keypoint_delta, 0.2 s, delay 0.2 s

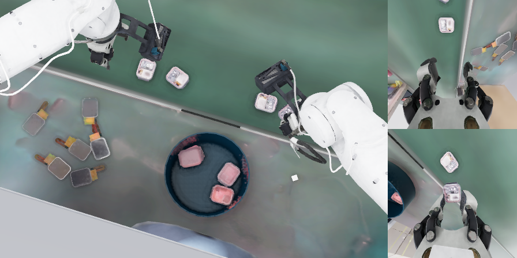R 208 1148 243, -13 97 19, 83 0 56, 37. L -172 1101 378, 0 100 0, -29 0 -96, 59. Camera 1225, 0 98 19, 100 0 0

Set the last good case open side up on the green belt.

R532559523513501504493501489 L500500500499500496501500504
